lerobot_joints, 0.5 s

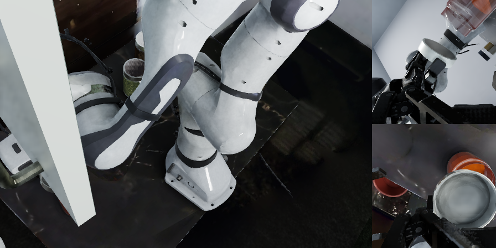R joints 75 -24 -9 -163 -4 142 -63, 135 31 173, 0 5 -100, -76 -65 -3, 78. L joints 21 25 -16 -144 -47 87 123, 215 101 161, -60 -80 0, 60 -45 -66, 88. Camera -227 121 1004, 29 -44 -85, -67 -73 15
{"right_j1.pos": 74.9, "right_j2.pos": -24.2, "right_j3.pos": -8.6, "right_j4.pos": -163.2, "right_j5.pos": -3.7, "right_j6.pos": 142.3, "right_j7.pos": -62.6, "right_grip.pos": 88, "left_j1.pos": 20.6, "left_j2.pos": 25.1, "left_j3.pos": -16.3, "left_j4.pos": -144.4, "left_j5.pos": -46.9, "left_j6.pos": 86.8, "left_j7.pos": 123.4, "left_grip.pos": 100}

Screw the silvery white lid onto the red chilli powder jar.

{"right_j1.pos": 78.5, "right_j2.pos": -18.1, "right_j3.pos": -16.9, "right_j4.pos": -158.5, "right_j5.pos": -0.4, "right_j6.pos": 144.0, "right_j7.pos": -82.3, "right_grip.pos": 43, "left_j1.pos": 22.0, "left_j2.pos": 25.3, "left_j3.pos": -17.4, "left_j4.pos": -144.6, "left_j5.pos": -46.4, "left_j6.pos": 87.1, "left_j7.pos": 134.6, "left_grip.pos": 100}
